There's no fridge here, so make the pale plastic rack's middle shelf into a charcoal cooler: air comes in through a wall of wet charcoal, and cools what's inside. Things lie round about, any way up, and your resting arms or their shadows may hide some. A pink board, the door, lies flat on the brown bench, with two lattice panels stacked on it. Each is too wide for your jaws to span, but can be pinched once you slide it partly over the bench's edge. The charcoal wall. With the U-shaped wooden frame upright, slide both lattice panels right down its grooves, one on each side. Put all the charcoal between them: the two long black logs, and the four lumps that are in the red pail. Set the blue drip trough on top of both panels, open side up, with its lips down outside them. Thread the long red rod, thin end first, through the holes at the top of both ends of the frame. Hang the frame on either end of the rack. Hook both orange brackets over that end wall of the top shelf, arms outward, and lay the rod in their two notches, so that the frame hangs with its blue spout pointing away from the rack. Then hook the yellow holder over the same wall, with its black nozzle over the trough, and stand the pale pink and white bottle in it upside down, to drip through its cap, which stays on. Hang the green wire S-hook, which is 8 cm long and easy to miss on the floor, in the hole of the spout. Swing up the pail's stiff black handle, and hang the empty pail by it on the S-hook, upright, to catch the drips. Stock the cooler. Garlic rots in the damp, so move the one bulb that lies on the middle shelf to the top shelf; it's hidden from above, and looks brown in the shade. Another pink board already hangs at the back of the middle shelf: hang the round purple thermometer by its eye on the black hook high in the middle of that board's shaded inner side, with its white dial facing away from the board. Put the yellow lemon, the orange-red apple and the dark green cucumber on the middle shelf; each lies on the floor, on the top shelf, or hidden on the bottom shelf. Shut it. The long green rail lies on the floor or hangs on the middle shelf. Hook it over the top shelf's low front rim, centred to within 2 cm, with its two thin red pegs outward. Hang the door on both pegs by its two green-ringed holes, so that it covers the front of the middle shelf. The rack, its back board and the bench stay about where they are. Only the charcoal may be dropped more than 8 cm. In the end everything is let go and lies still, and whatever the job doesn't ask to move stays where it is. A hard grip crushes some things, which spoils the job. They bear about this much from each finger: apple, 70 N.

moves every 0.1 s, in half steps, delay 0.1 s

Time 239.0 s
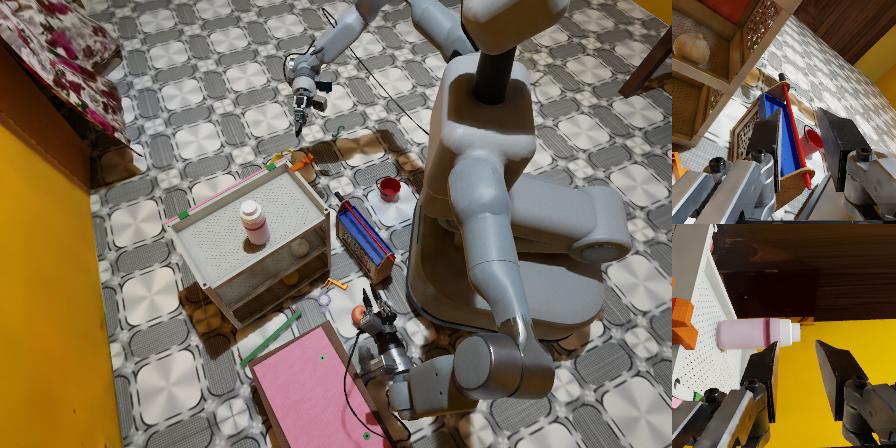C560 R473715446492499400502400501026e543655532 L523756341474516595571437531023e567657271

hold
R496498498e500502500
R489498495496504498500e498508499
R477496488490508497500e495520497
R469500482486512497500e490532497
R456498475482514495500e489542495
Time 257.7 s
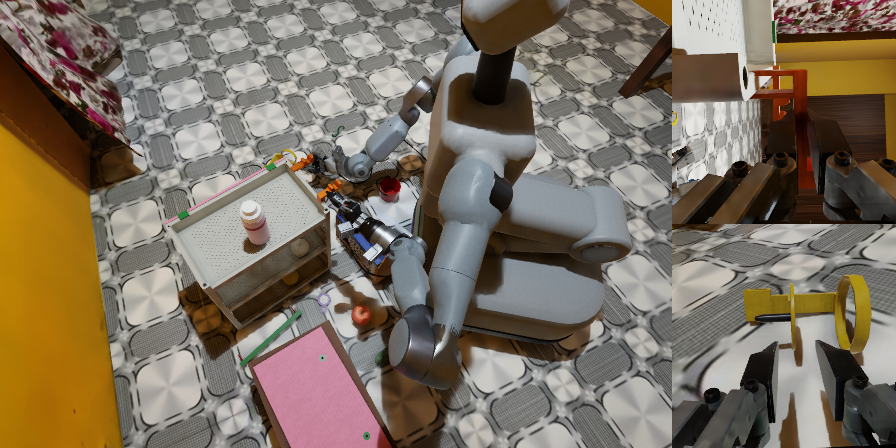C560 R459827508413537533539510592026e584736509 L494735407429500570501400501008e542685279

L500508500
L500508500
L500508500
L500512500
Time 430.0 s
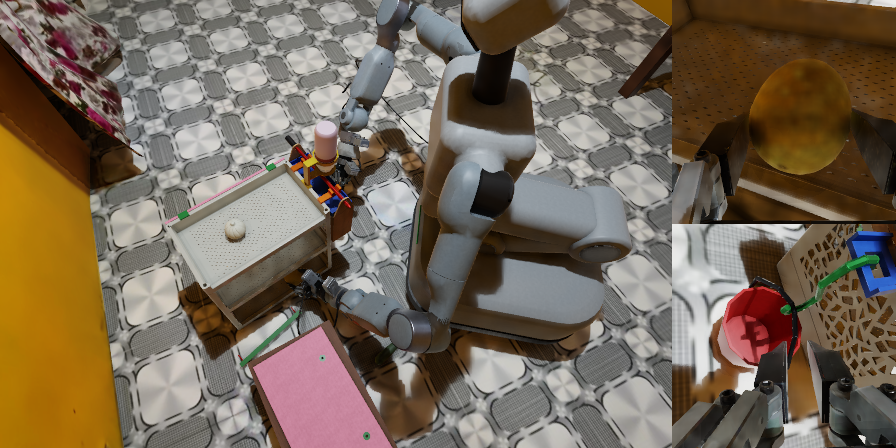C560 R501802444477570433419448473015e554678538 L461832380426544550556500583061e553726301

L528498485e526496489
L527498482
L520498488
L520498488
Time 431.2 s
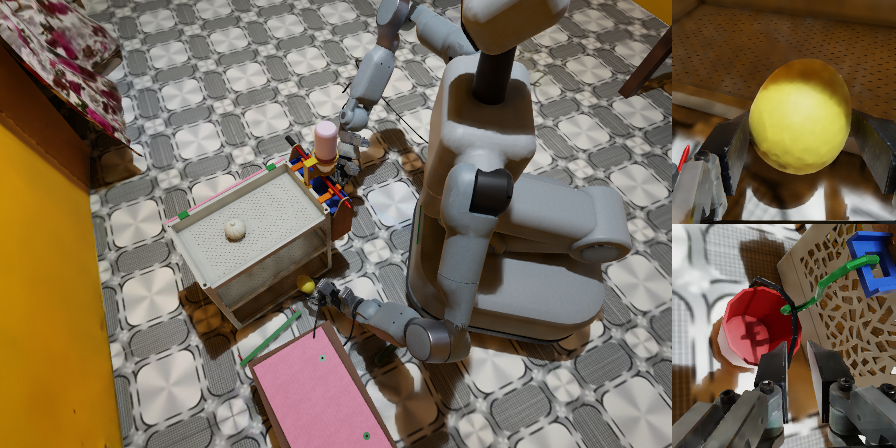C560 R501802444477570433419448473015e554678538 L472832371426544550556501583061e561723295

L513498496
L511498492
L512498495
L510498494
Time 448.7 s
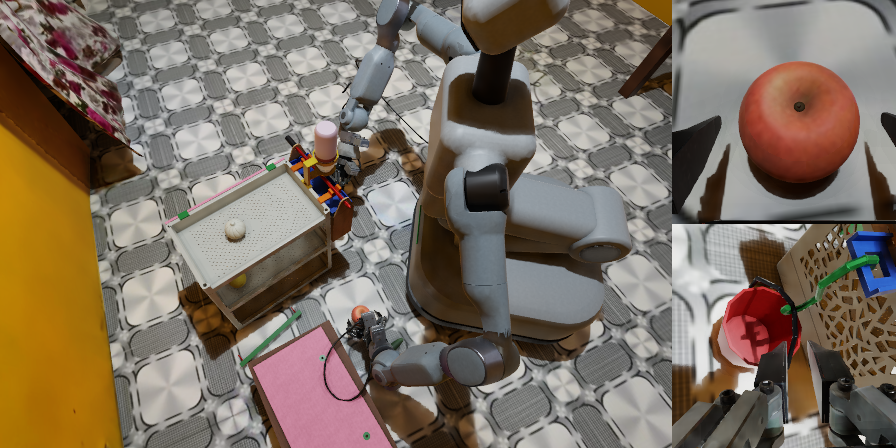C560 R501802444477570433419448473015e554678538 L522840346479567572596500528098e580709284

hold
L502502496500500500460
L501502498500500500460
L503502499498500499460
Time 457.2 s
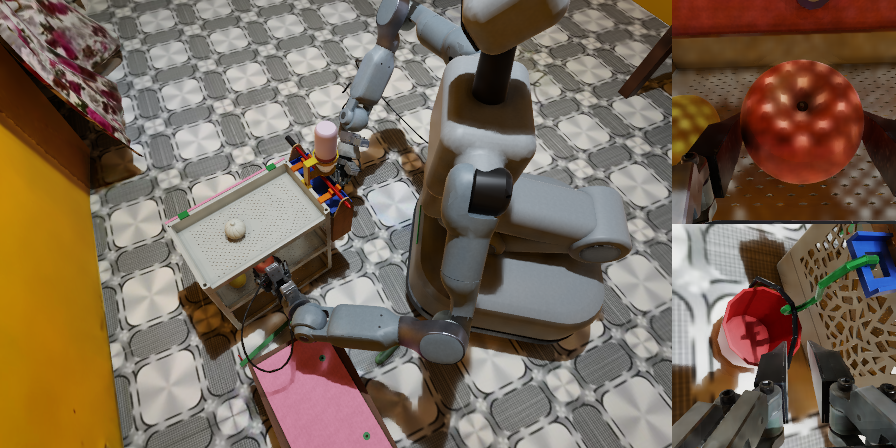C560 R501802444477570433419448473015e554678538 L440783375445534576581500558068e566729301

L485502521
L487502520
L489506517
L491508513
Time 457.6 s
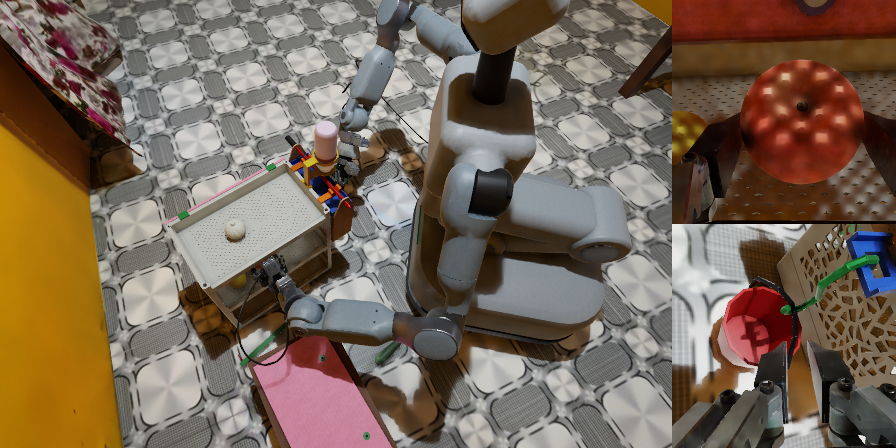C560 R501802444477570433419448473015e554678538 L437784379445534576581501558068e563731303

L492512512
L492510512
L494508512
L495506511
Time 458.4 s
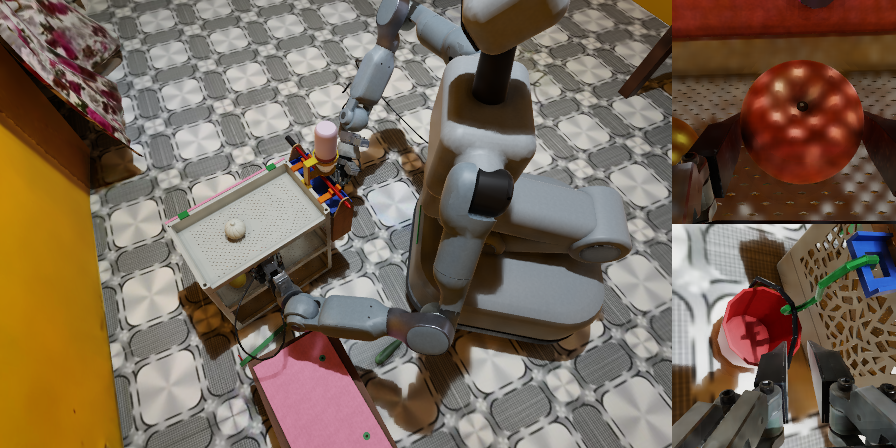C560 R501802444477570433419448473015e554678538 L434787382445534576581500558068e560733307

L498506504
L499508502
L501510503
L500510504
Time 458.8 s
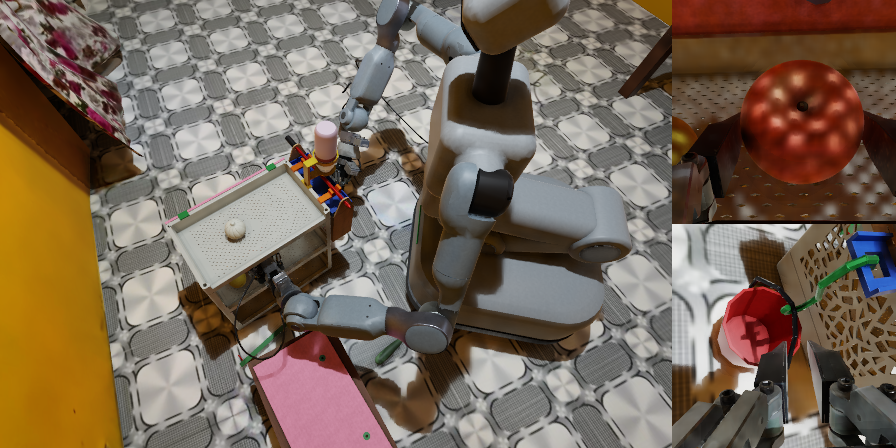C560 R501802444477570433419448473015e554678538 L434788382445534576581500559068e560733307

L500510504
L500510504
L500510504
L501506503
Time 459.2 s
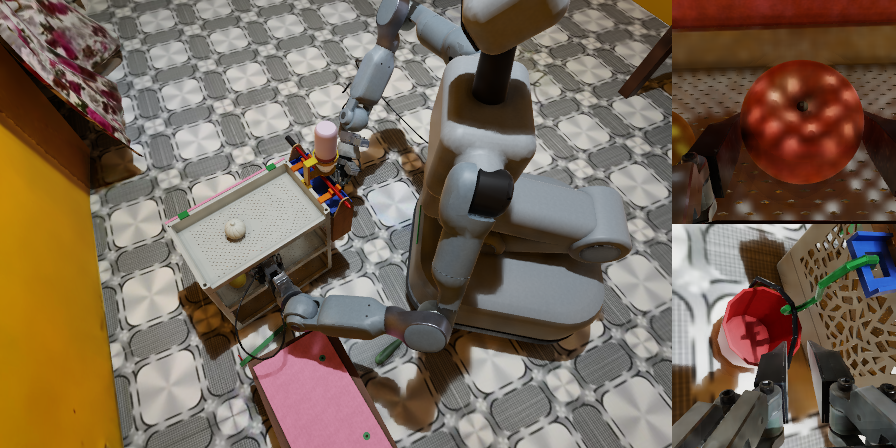C560 R501802444477570433419448473015e554678538 L434790383445534576581500559068e559734308

hold
hold
hold
hold
L501500503500502500522
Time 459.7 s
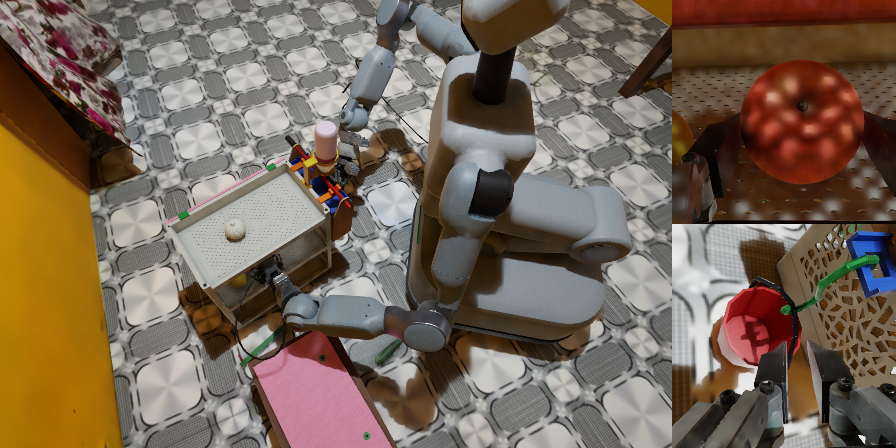C560 R501802444477570433419448473015e554678538 L434791383445534576581500558069e559734308

L499500502500502500522
L498500499500500500519
L501504498500500500506
L503504499
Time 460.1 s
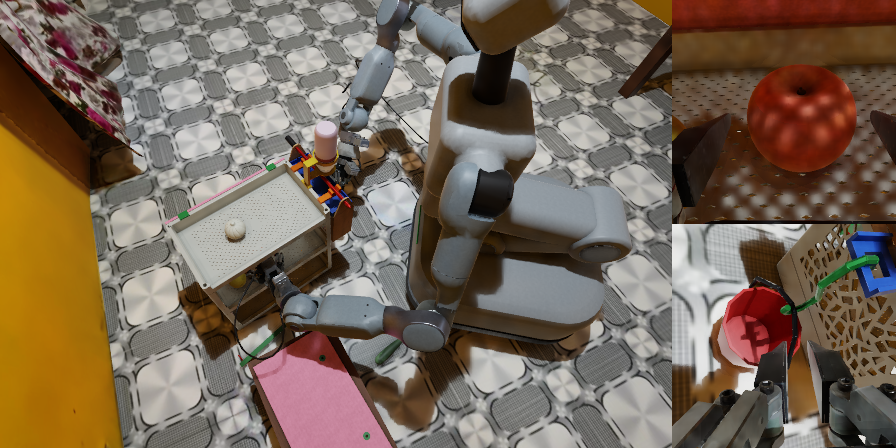C560 R501802444477570433419448473015e554678538 L434790383445534577582501558088e558734308

L503504499
L502504501
L502504501
L509500491
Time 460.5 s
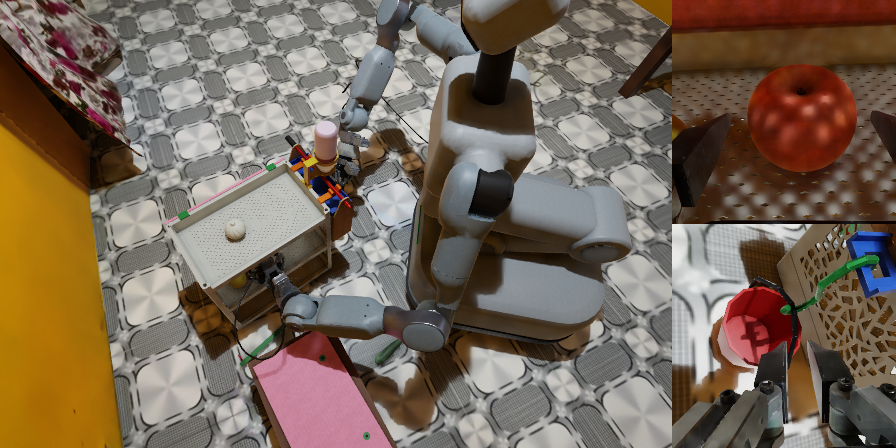C560 R501802444477570433419448473015e554678538 L434790383445534577582501558088e559734308

L516496481
L518492473
L517490475
L512494486
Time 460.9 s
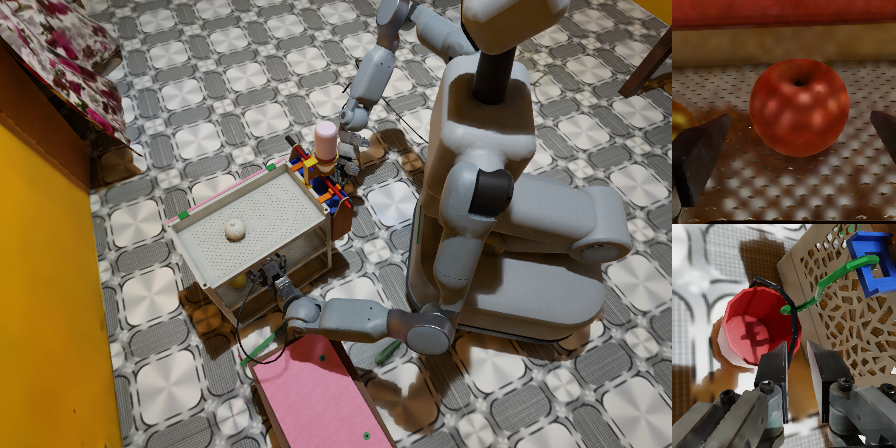C560 R501802444477570433419448473015e554678538 L437789379445534577582501558088e561732306

L513496484
L515492479
L518492473
L519492476
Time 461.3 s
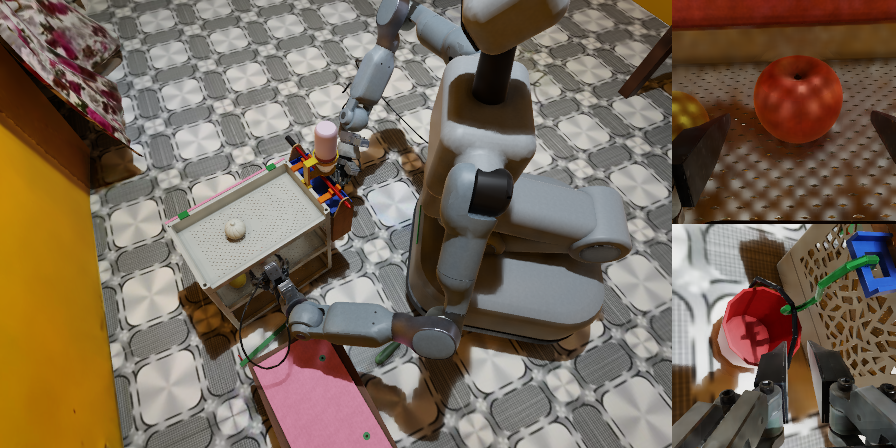C560 R501802444477570433419448473015e554678538 L439787376445534577582501558088e564731303

L514494480
L514492480
L518490478
L520492474
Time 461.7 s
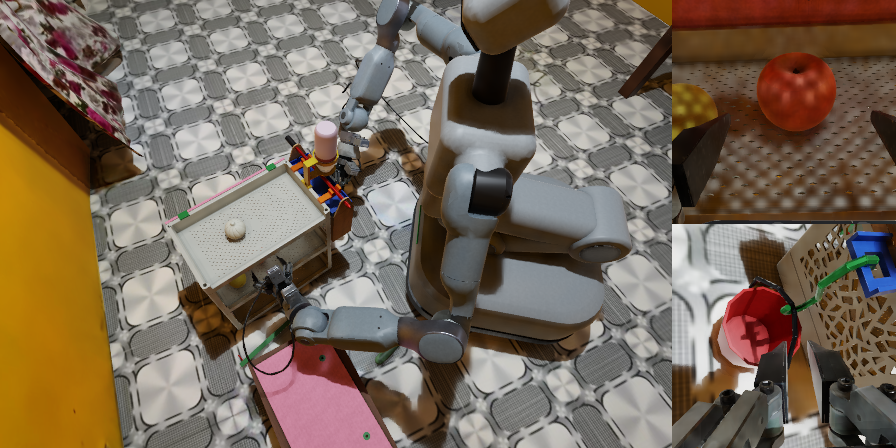C560 R501802444477570433419448473015e554678538 L442785372445534577582500558088e567729300

L517492475
L514492480
L520478474
L526462466
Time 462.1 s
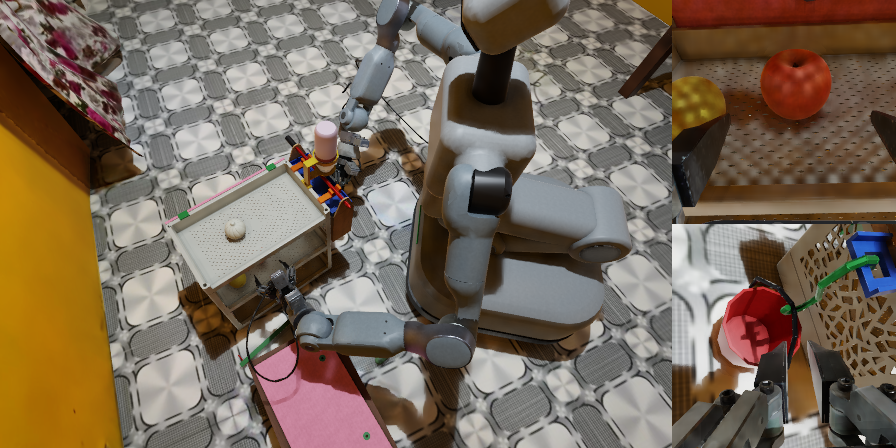C560 R501802444477570433419448473015e554678538 L445783368445533577582500558088e570725296

L518436473498500499471
L509416491498500499471
L502440501499500502479
L504480502500500500494
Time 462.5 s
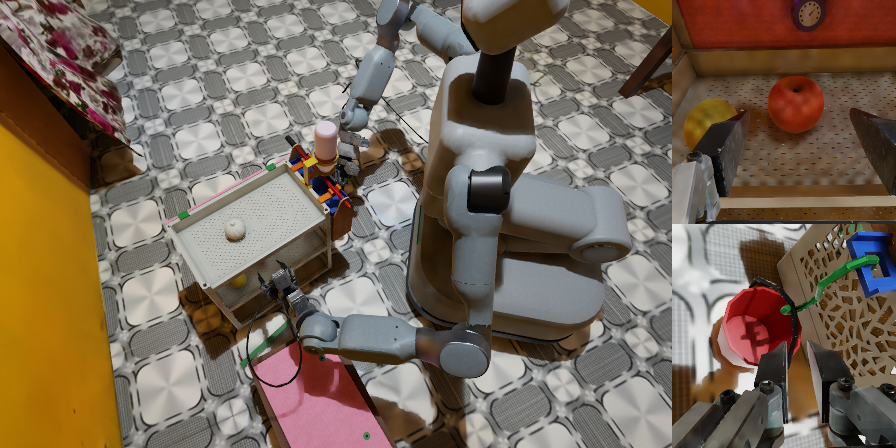C560 R501802444477570433419448473015e554678538 L447769364445534577581501558061e574719291

L505504498
hold
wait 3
L506504501497502501500e501498498
L521516504492508503500e504496497
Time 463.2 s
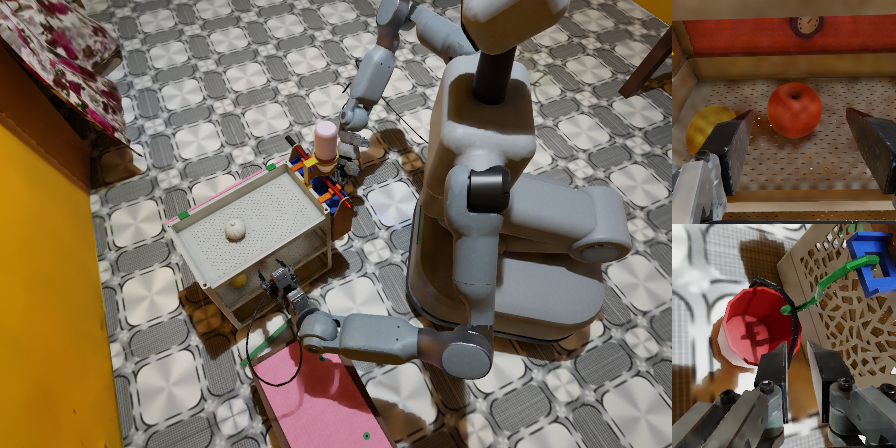C560 R501802444477570433419448473015e554678538 L448770364446535576581500558060e575718290

L541532508484516505500e505492494
L562550507478526504500e507488490
L584566507471534503500e510486489
L602582498466538505500e514482487
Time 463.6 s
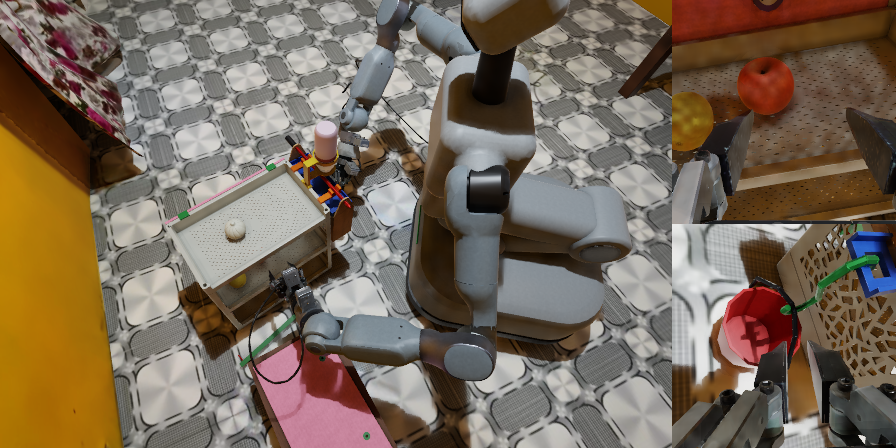C560 R501802444477570433419448473015e554678538 L460779365458545578590512542060e576716288

L622592490462544503500e516480486
L638600476460550500500e514478485
L645600457458556499500e513476484
L651600438455558495500e513476484
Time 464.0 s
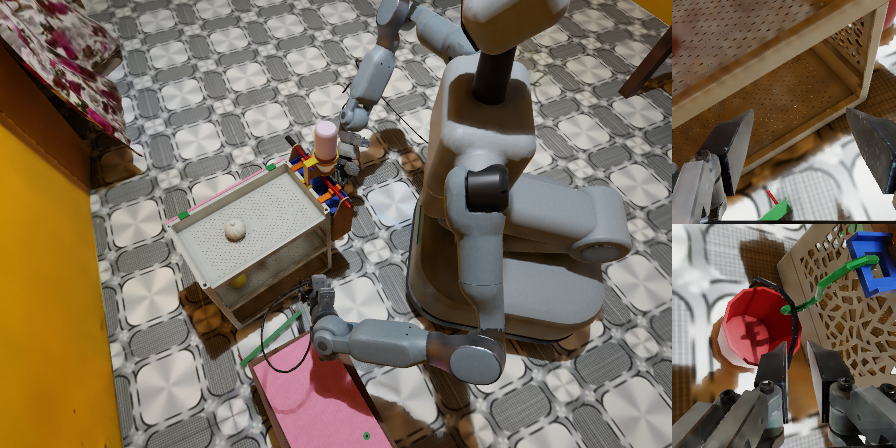C560 R501802444477570433419448473015e554678538 L487799359485568572598521501060e579712285

L651594420454558492500e512474486
L648582405457558492500e510474485
L637568390459556488500e509474487
L624554381460552486500e508478488
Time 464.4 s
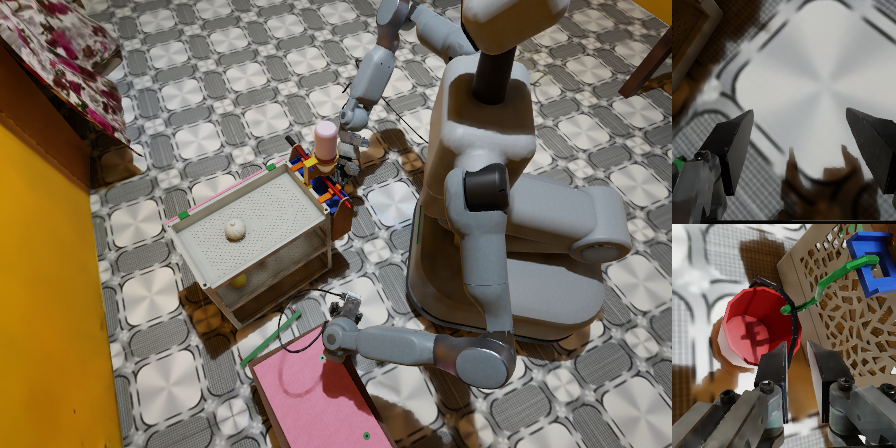C560 R501802444477570433419448473015e554678538 L516817338515588545589508455060e581707283

L604538385463548488500e507480490
L585526395470542489500e505480489
L566514410474534489500e504484493
L547506430479526492500e503488495
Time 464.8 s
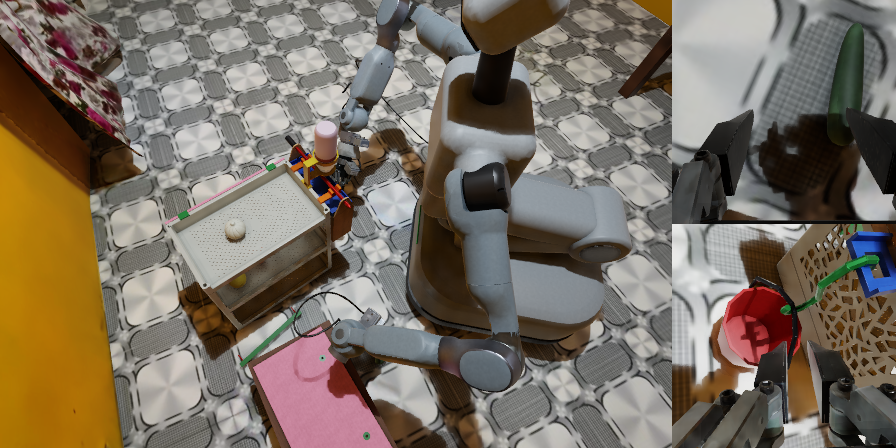C560 R501802444477570433419448473015e554678538 L534823315532594515571487430060e582703281

L526502462490516497500e504492497
L514502487496506498500e501496498
L504502497
hold
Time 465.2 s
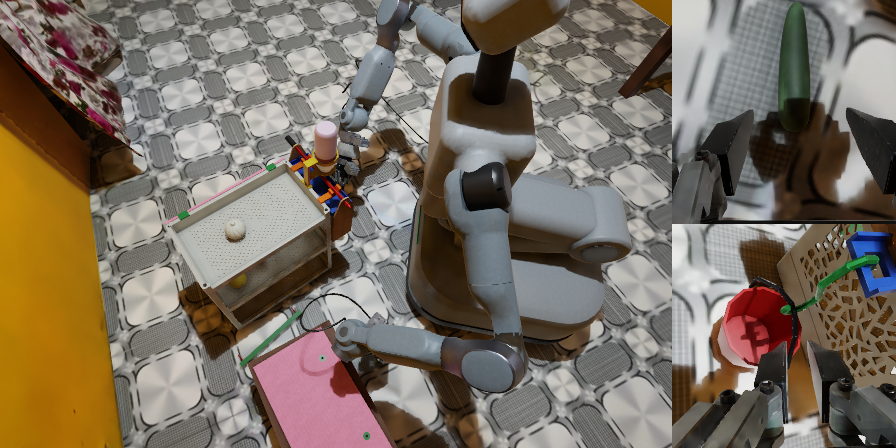C560 R501802444477570433419448473015e554678538 L537823310534594508566483426060e582702280

hold
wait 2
L504512500
L506522501500502500500
L509530505501504498500e478496495
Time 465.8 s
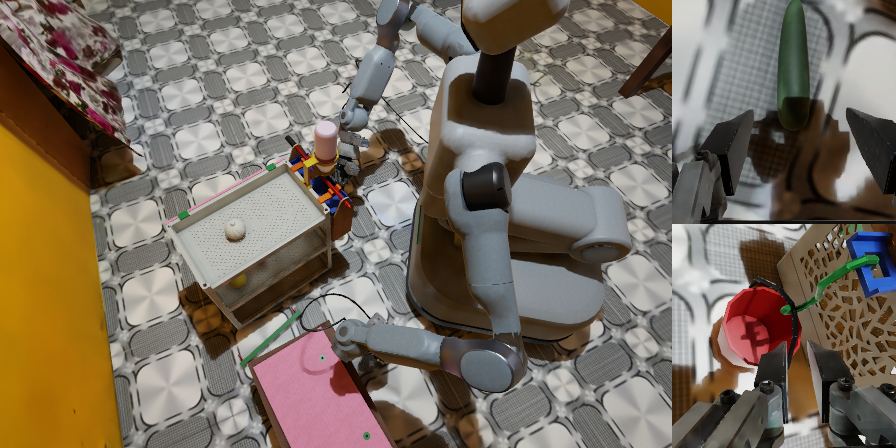C560 R501802444477570433419448473015e554678538 L537825310534594508565482426060e581702280

L509530505e472492493
L506518496
L509518500
L508524502
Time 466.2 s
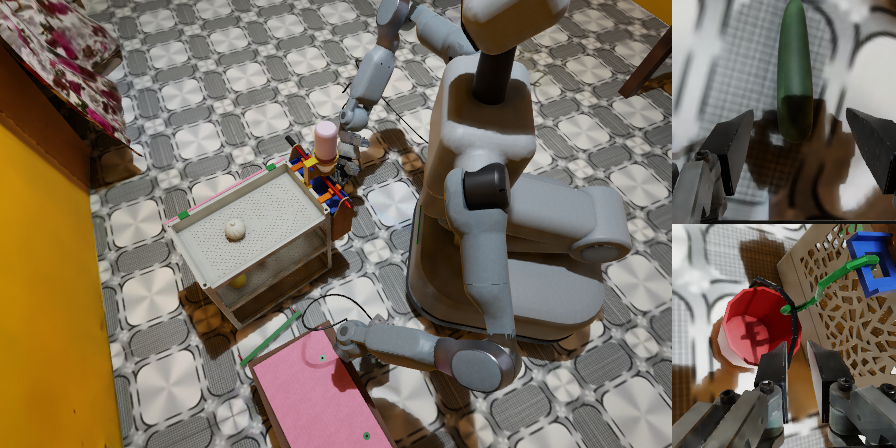C560 R501802444477570433419448473015e554678538 L539830310535594507564482425060e578703280

L512530506e493504501
L512530506e490502502
L508518497
L507518499
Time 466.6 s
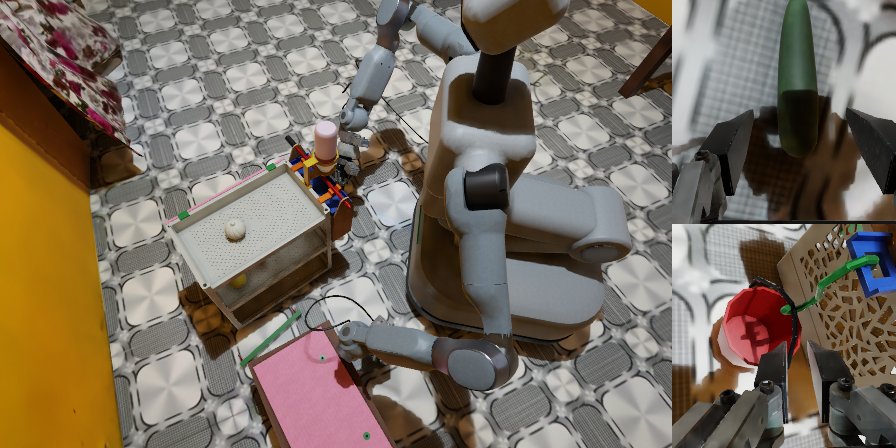C560 R501802444477570433419448473015e554678538 L541835311535593507564482425060e578705281

L509526505
L512530506
L511526505e492506503
L509524505e490502502
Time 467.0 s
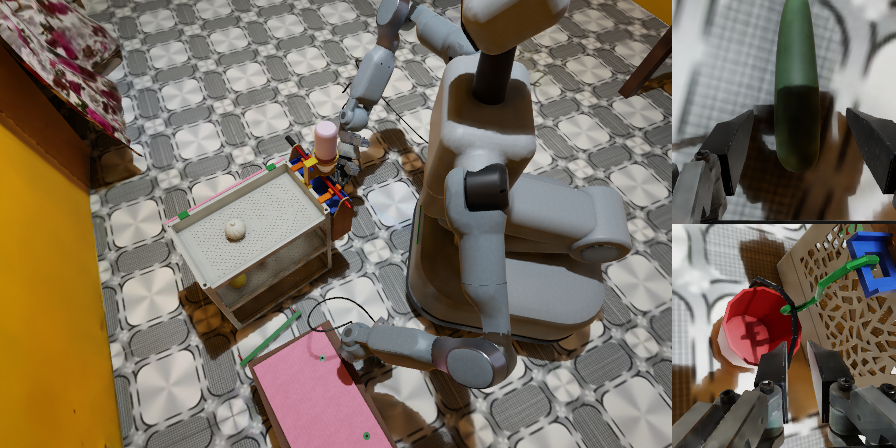C560 R501802444477570433419448473015e554678538 L543840312535593508564482425060e578707283

L511524501
L509520500
L505510503
hold
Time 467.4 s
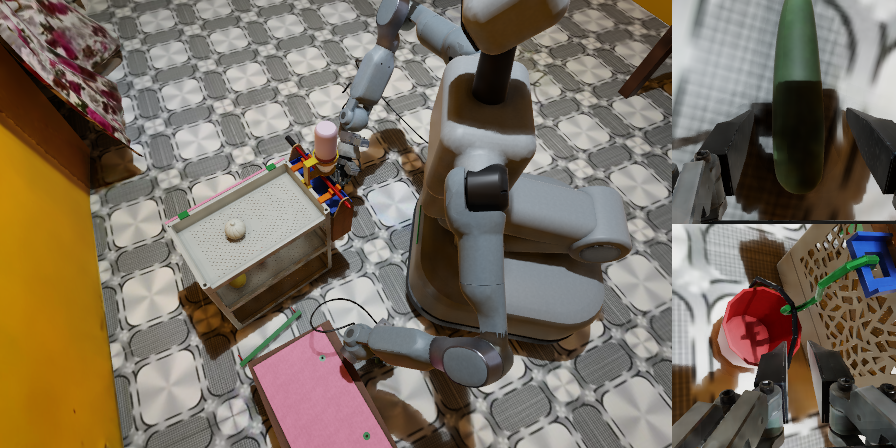C560 R501802444477570433419448473015e554678538 L544843311535593507564482425060e577708283

L498500504502502501460
L500500504502502501460
L501500503500500500460
L502500501500500500469
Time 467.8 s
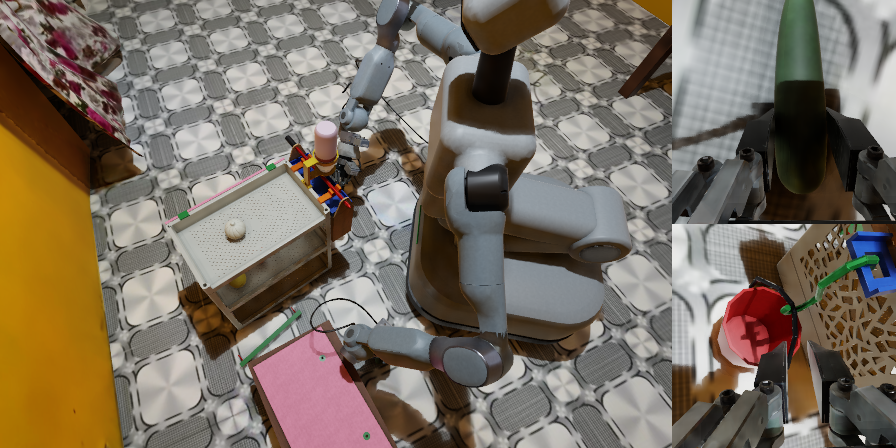C560 R501802444477570433419448473015e554678538 L544843311535594507564482425029e577708283

L502500501500500500471
L501500503500500500471
L501500503500500500471
L501482503
L501464503
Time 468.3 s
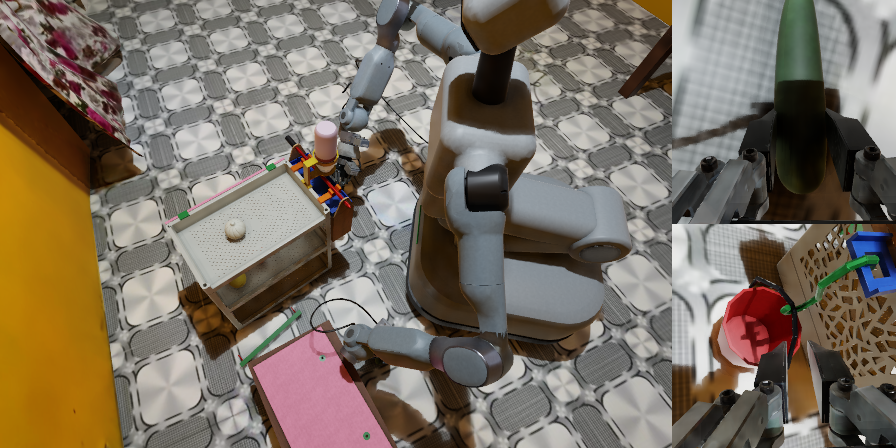C560 R501802444477570433419448473015e554678538 L544842312535593507564482425029e576706282

L498442499e487440469
L500426500e481422463
L502452501
L504486506
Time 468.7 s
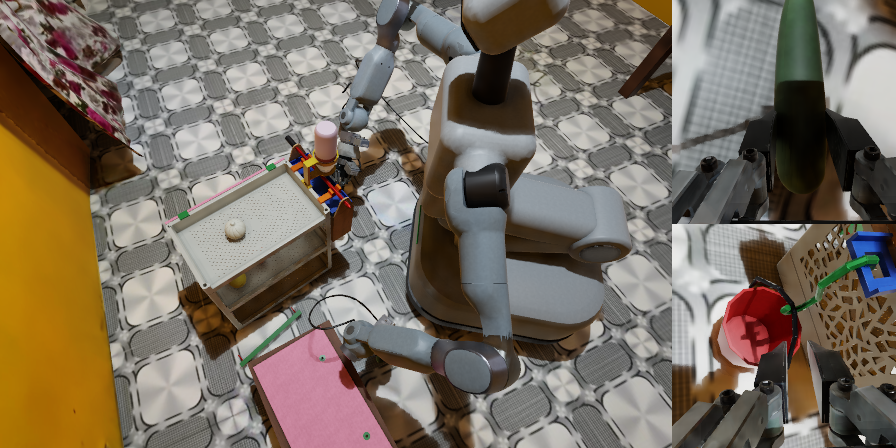C560 R501802444477570433419448473015e554678538 L543831311534594507564482425029e574697277

L504500505
hold
hold
hold
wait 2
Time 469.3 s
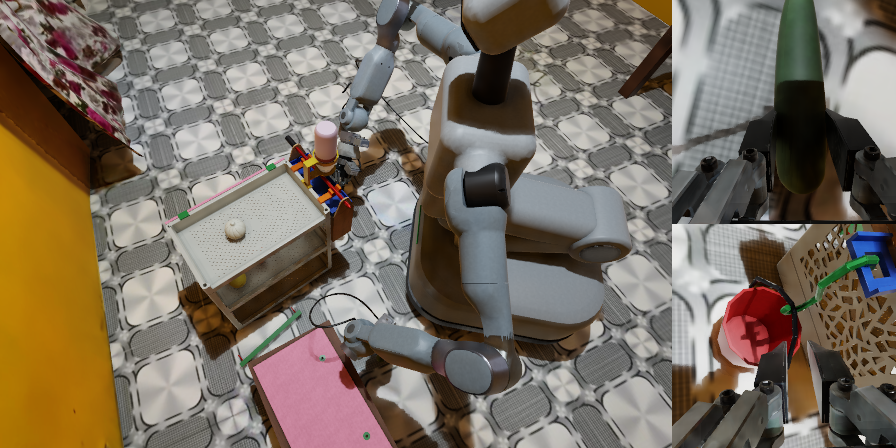C560 R501802444477570433419448473015e554678538 L544831311535593507563482425029e574695276

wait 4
L500470500
L500440500
L495412497
L500400500
